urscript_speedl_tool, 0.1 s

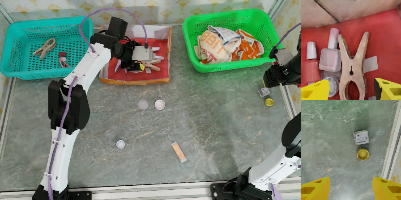R 434 713 370, 1 100 10, 99 -3 13, 48. L -41 794 518, 59 78 21, -3 28 -96, 50. Camera 858, -1 92 39, 100 1 0

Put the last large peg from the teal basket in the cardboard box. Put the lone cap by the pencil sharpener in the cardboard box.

speedl(in_tool([-0.022, 0.047, 0.019, 0.02, -0.06, 0.12]), a=5) # right
rq_move(123) # right
speedl(in_tool([0.098, -0.061, -0.104, 0.19, 0.12, 0.05]), a=5) # left
rq_move(119) # left
